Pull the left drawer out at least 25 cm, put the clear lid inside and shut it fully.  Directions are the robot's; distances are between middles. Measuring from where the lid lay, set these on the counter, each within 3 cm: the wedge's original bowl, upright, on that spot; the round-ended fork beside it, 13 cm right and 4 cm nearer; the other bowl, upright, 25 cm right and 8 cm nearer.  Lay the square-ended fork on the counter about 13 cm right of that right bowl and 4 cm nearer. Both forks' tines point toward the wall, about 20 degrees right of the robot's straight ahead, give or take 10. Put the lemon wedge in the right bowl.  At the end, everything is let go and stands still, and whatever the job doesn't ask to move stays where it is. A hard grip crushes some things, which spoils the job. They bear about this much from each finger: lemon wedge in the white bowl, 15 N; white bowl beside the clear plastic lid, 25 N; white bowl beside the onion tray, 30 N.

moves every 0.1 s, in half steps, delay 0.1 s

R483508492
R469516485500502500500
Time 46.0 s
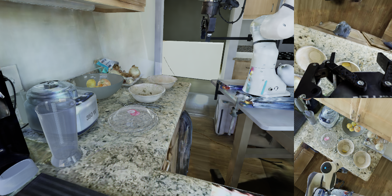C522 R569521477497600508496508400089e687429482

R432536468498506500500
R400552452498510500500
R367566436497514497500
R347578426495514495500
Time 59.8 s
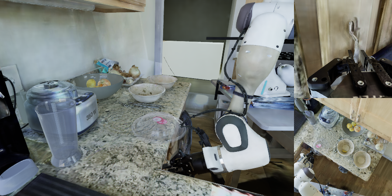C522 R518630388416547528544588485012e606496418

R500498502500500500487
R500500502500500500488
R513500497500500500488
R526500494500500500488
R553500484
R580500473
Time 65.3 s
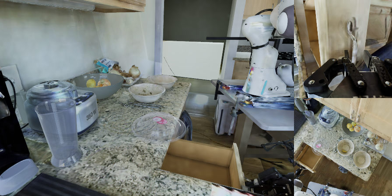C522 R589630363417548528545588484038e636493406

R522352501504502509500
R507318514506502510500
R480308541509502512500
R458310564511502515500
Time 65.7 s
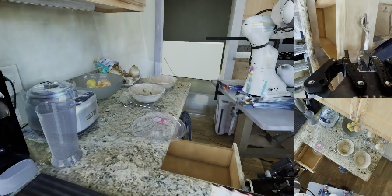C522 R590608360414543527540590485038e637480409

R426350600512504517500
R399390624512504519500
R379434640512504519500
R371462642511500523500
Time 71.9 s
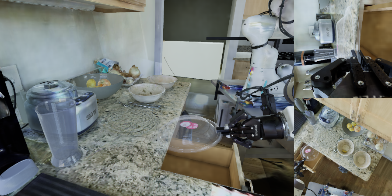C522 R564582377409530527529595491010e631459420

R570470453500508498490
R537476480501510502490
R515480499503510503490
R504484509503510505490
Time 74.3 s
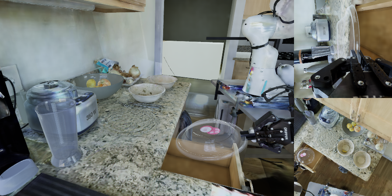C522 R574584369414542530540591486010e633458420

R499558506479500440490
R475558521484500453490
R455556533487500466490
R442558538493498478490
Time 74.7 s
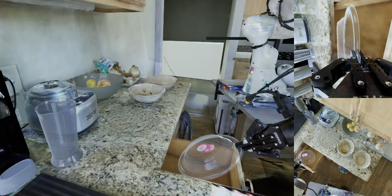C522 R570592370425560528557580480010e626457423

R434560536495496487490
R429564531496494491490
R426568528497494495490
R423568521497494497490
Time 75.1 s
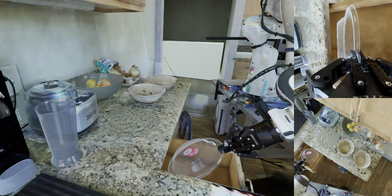C522 R559600377428564528560577479010e619459424

R420568516496494499490
R421566514497494505490
R421564514498496510490
R423562513499496514490
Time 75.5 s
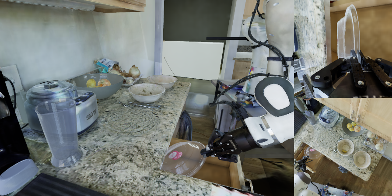C522 R547607381426561529558579482010e614466422

R424562511498496516490
R427558512500496518490
R429554512500496518490
R447550506499498514516
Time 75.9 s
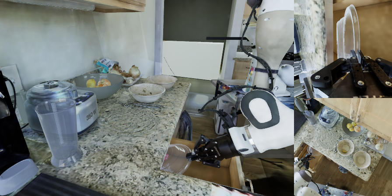C522 R536614385421554530552584484010e612475420

R461546501496498509516
R472542498495498505531
R474536498494496501523
R476534498494496499527
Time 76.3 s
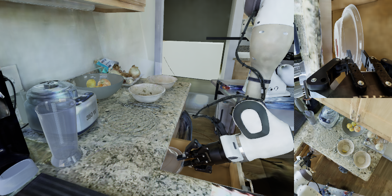C522 R531620386420551531549586485037e610482418

R475534500492496498517
R475538502491498496526
R475540502491498494521
R475540502491498494524
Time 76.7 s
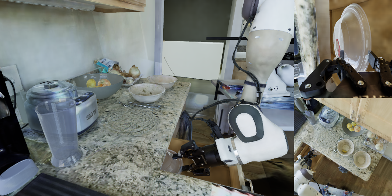C522 R527623387420551531549586485066e608486418

R475540500492496492515
R482534498493496494512
R490526498493496494505
R495518495493494494500
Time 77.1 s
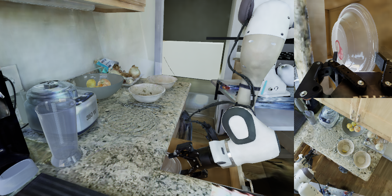C522 R524626388420552531550585484080e606489419

R499514494495494495500
R499512494495496495500
R499512496495496495500
R499510498495496497500
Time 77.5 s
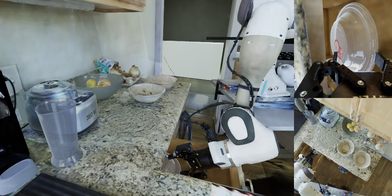C522 R524627387421553529551585484080e606489419

R500508500
R501504502
R504502501
R506500499
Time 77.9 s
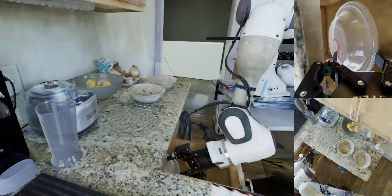C522 R524628387421554527552584483080e605489420

R506498499
R504498501
R504498501
R501498502
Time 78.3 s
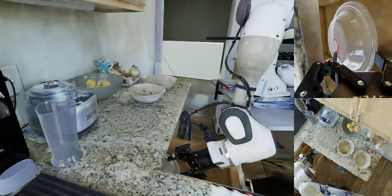C522 R524628387421555527552584482080e605489420

R501498502
R501496502
R501496502
R500496502
R500496502
R515492495499500494500
R529490490497502487500
R549462485494502480489
R562436481493502476489
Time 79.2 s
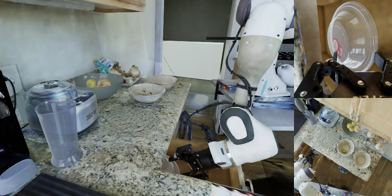C522 R528627385423558525555581481074e606484421

R572390484494502474472
R577354487496502474481
R600346484498502481465
R621350481501502486475
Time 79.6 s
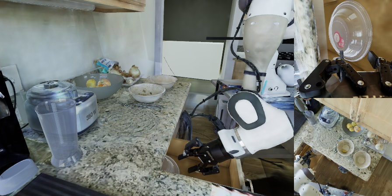C522 R536613379427564523560576478048e609472423

R649388475505502495474
R665420470511502505484
R676452465514502511480
R678472459513504515486
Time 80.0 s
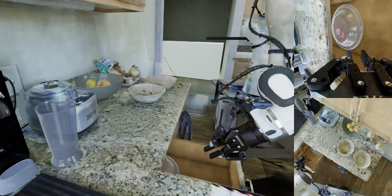C522 R562598371426563523560577480016e620459424

R670490455512504521483
R663504454511506523491
R619562464514506530489
R578616473514508536500
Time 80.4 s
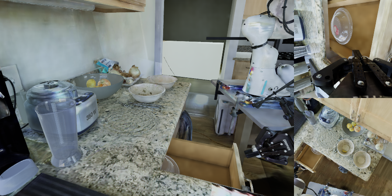C522 R584595365419554524551584484003e631464417

R527656488514510536500
R492676498515510534500
R467646503511510525500
R453608499506508518500
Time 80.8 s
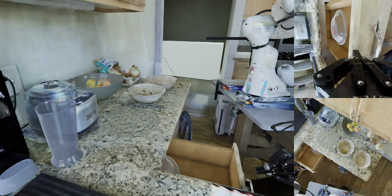C522 R589616366412539528537592489000e638483408

R461558491504506511500
R473524483503504507500
R488504483
R495500485
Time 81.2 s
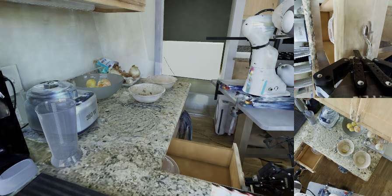C522 R584623366411536530533593488000e639495405

R498502491
R499504496
R500504498
R500506498
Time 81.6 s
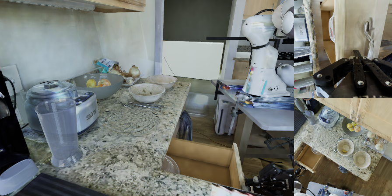C522 R584623365411535530533594488000e639496405

hold
hold
hold
R501498504
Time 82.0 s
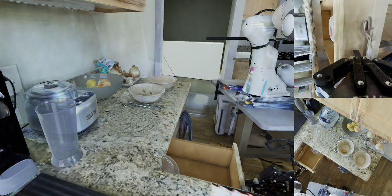C522 R584624365411534531532594490000e639497405

R501496504
R501496502
R500496502
hold
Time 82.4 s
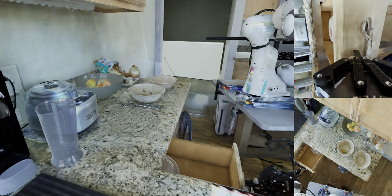C522 R584624365411534531532594490000e639497405

hold
R493496504
R486498507
R479498510
R475498511
R473500512
R470504514
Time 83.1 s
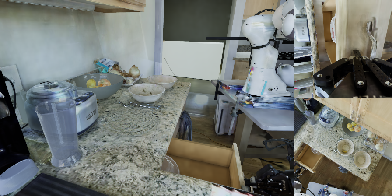C522 R581623366411533532531595490000e639497405

R450504521
R430504529
R399504538
R379504546
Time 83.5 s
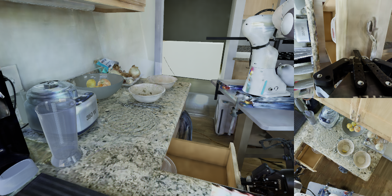C522 R576623367411532533530595489000e637497406

R358504553499496496500
R347504557499496496500
R343504556497494495500
R345504557497494493500
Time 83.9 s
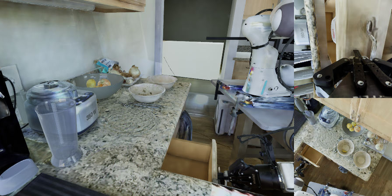C522 R556623374411532533530595489000e629496407

R352504556497494493500
R356504555497496493500
R365504551499496494500
R372504548499496496500
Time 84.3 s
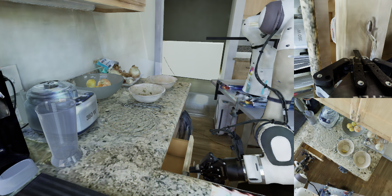C522 R535623382411533533531595489000e620496411

R390506540499496496500
R404508533499496496500
R422510525499494496500
R436514518499494496500
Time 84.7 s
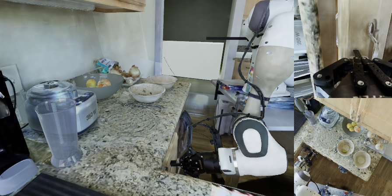C522 R520621388412533533531594488000e613496414

R450516513500494498500
R457518509500494498500
R466518506500494498500
R470520505499494498500
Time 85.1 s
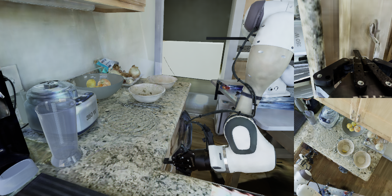C522 R516621389411533533531595489000e611496415

R470520503499494496500
R472520504499494496500
R475520502499494496500
R477520503499494496500
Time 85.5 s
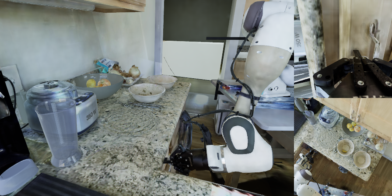C522 R515621389412533533531595489000e611497415

R479520501499494496500
R479520501499494496500
R481520502499494496500
R483518502
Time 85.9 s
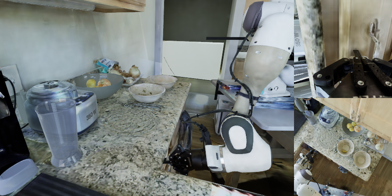C522 R513622389411534531532594490000e610497415

R489514504
R493508504
R493502504
R495500505
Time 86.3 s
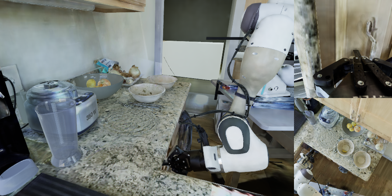C522 R513624389411535530533594490000e609498416

R495498505
R494498507
R494498507
R494498507
R494498507
R494498507
R494498507
R494498507
R510492500
R528486494
R565468484
R602450474498502500500
R620404487496508493514
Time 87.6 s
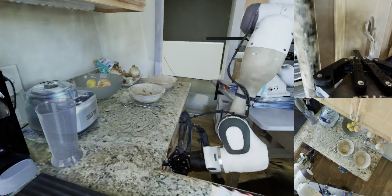C522 R517623386411536530534593489001e610493416

R628360507495512487500
R610322540492518480508
R596302565491522475500
R583302593491524469500
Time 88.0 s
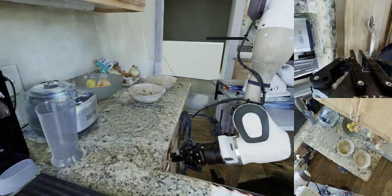C522 R525602386416542534538591483009e613474421

R579314611488526464505
R571338636488530464510
R563360654485532466509
R553398670486534470507
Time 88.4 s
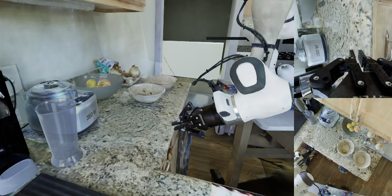C522 R525581400426553541546585473020e614453433

R542430680486536472500
R531460684487536476506
R524480682488538479500
R519496677488536481506
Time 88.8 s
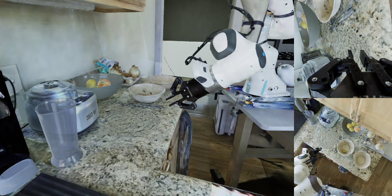C522 R521572427439562550547578460026e613441448

R515506668488536483500
R516522652487530485500
R516536635489526487500
R523538598490520489500
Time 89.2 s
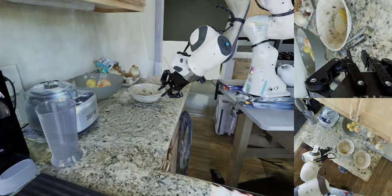C522 R516575456453568556544573447029e609438457

R525536567494514492500
R531526528497506495500
R532518503
R533510489
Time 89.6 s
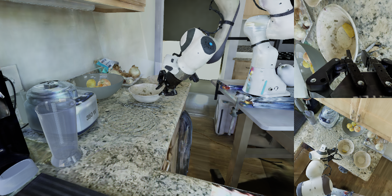C522 R515578464457570557543572445029e607439459

R532506485
R530504484
R530504484
R529502488
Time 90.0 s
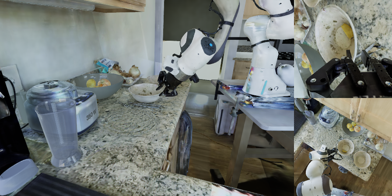C522 R516579463457570557544571445029e607439459

R525500491
R515496497
R508492502
R501490504
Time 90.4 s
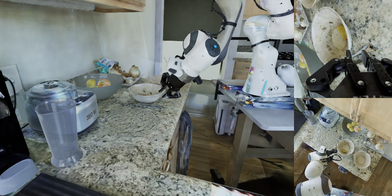C522 R519580462457571556544571445029e608439459

R501492504
R500496502
hold
hold
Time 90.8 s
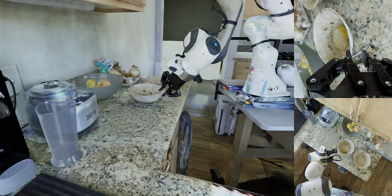C522 R519579462457571556543571444029e608438459

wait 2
R494512509
R488522518
R480536526
R472550533
R464556531
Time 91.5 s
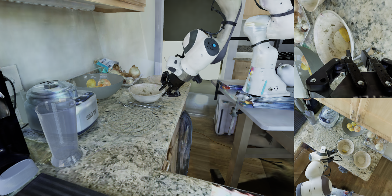C522 R519581466458570557543571444029e606440459

R456558529
R455556526
R456552523
R462540514
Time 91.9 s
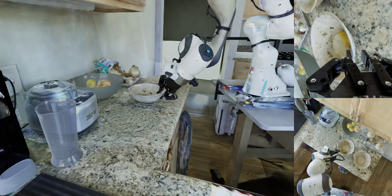C522 R516587471459570558543571444029e602443458

R470530505
R476522498
R479516495
R481514495
